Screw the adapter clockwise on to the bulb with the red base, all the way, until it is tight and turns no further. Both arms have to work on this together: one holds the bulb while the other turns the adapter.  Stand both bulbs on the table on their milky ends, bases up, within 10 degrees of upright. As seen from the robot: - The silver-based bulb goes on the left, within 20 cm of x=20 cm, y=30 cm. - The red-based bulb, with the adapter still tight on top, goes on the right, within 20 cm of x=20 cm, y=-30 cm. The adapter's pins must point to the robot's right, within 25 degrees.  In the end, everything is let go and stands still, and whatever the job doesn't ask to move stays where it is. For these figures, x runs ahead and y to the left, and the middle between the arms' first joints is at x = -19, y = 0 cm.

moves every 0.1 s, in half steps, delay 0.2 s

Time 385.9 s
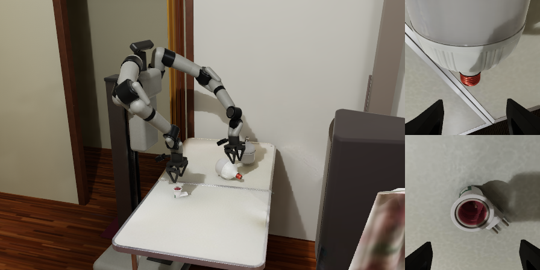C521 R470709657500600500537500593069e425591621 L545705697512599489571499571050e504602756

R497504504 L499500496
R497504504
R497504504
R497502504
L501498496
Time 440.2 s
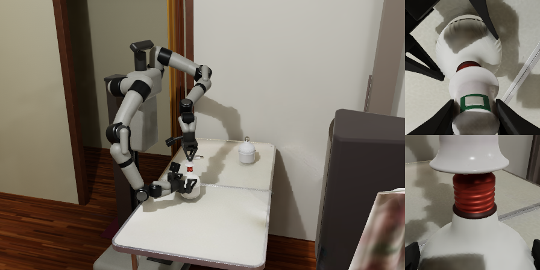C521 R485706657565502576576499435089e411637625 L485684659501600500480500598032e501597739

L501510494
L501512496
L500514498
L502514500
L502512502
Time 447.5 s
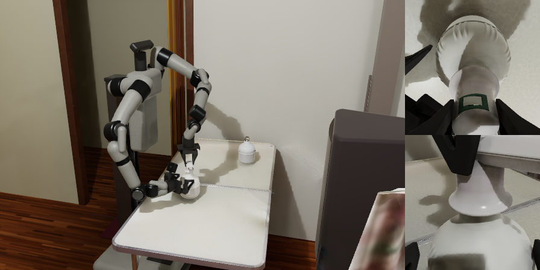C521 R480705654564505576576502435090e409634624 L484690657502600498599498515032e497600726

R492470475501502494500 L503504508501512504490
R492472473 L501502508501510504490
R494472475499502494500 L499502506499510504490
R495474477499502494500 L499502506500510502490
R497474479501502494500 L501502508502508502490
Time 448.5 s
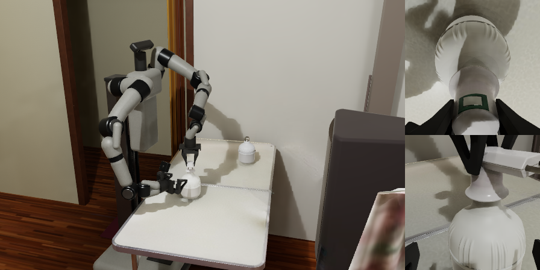C521 R473700647564505577577502436090e405629621 L486690657501600496600499499032e497602726

R504478484499504492500 L499500508502504502490
R506478485501502492500 L499500508501506504490
R506480487501502494500 L499500508501504504490e498490498
R511480483499504494500 L499500508501502504490e498486498
R511478481497504493500 L499502508502502502490
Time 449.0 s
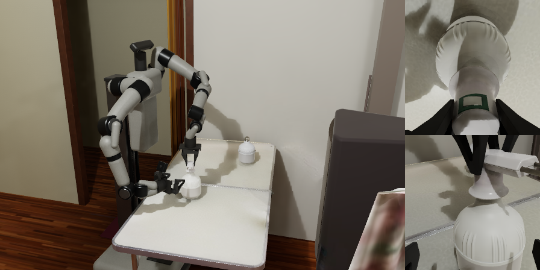C521 R470700645564505577577503436090e404628621 L486690657500600496600500494032e497602726

R511478483499502492500 L497498504
R510478485499502492500e488498496 L497500504502504502490
R510480485499502494500 L500500502502508502490
R506484487 L500500502500508500490
R504486486 L498500502502508500490
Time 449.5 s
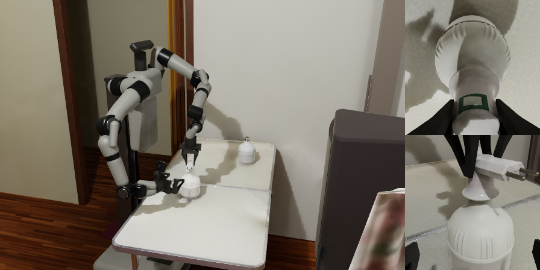C521 R470698642565504576576501435090e402627621 L486690658499600496600501491032e497600726

R506482489499502494500 L499500504502510500490
R506480485499504494500 L497500504502510500490
R510480487499502494500 L499500504502508500490
R512482490499502492500 L497500504502512498490e495486493
R515482492499502492500 L497500504502518498490e493484491
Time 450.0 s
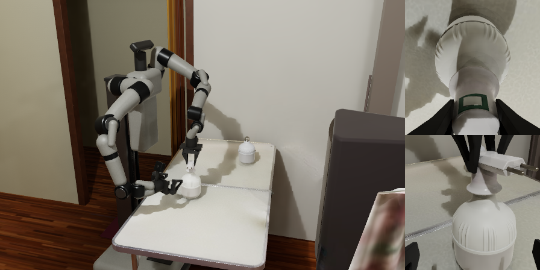C521 R468698641564505576576503436090e401626620 L486690658498600496599501486032e497600726

R515482492499502494500 L498502502500516498490
R515482492499502494500 L500500500500512498490
R515482492499502492500 L498502502500506500490
R511488492499502494500
R509492495
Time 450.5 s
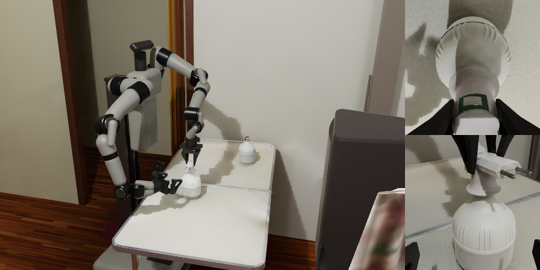C521 R468697641565504576576502435090e401626620 L486690659499600498597500476032e496599725

R504496501
R502496500
R502496500
hold
hold
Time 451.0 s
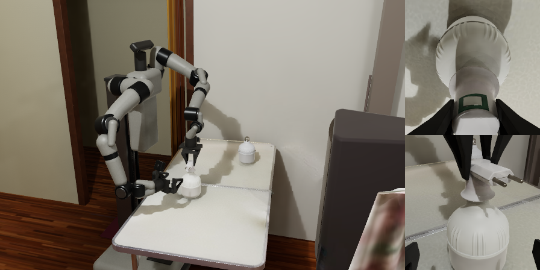C521 R469696641565503576576500435090e401626620 L486690659499600497597500476032e496598725

hold
L500500500500500500531
L500500500500500500531
L500498500500500500523
L500498498500500500505
hold
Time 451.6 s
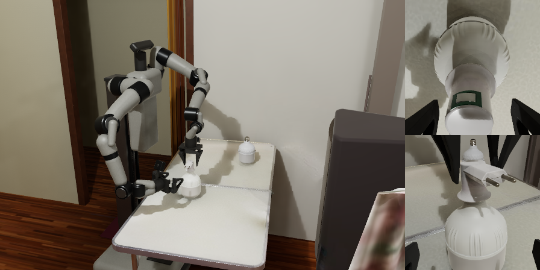C521 R469696641565503576576500435090e401626620 L486691659499600498597500476061e496598725

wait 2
L502488500
L500478500
L498470502
L503468507
L509470509
L507468509
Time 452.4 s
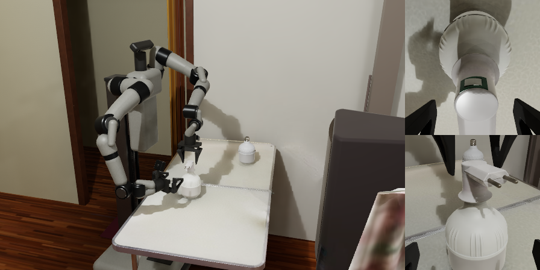C521 R469696641565503576576500435090e401626620 L485686658499600497597500475061e496596725

L503468508
L503480507
L507480509
L504476513
L508468513
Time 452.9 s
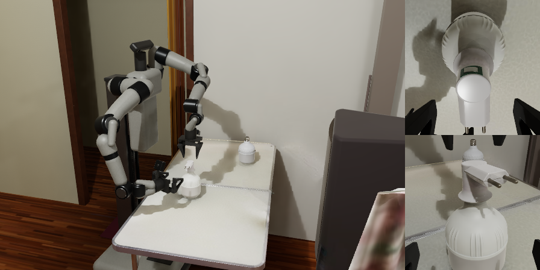C521 R469696641565503576576500435090e401626620 L485680659499600497597501475061e497591727

L508470513
L508470515
L506470515e498468514
L506478511e497472508
L506478511
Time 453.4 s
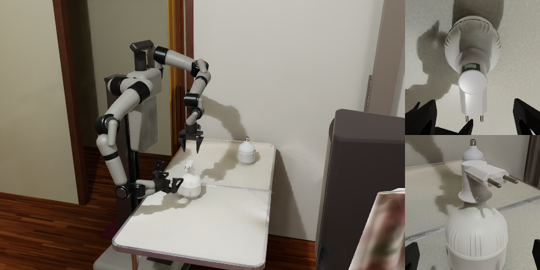C521 R469696641565503576576500435090e401626620 L487673662499600497597500475061e497587730

L502478514
L504476515
L504484511
L499492504
L497498504
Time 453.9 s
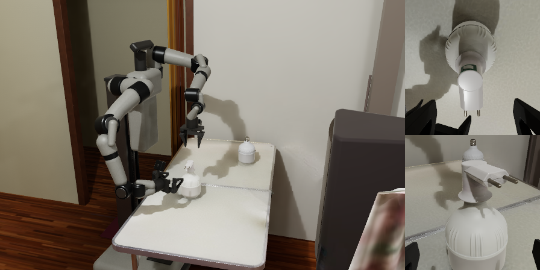C521 R469696641565503576576500435090e401626620 L488669664500600497597499475061e497582732

hold
hold
hold
hold
hold
hold
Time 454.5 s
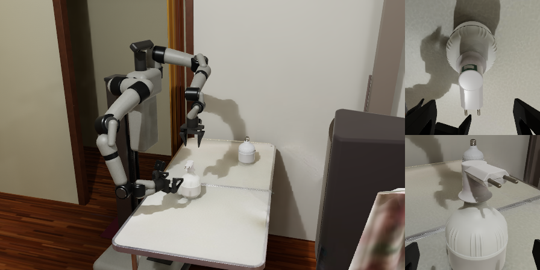C521 R469696641565503576576500435090e401626620 L488668664499600497597500475061e497582733

hold
hold
hold
hold
hold
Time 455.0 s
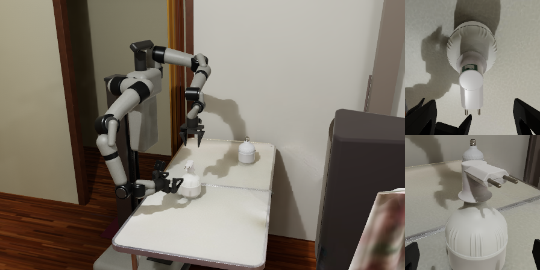C521 R469696641565503576576500435090e401626620 L488668664499600497597500476061e497582733

hold
hold
hold
hold
hold
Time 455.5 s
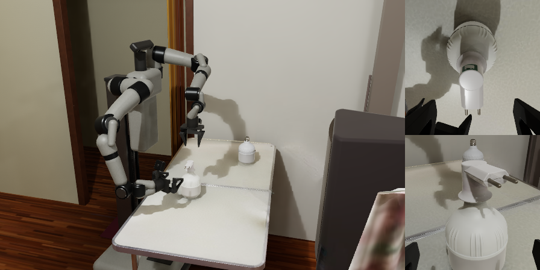C521 R469696641565503576576500435090e401626620 L488668664499600497597500476061e497582733

done
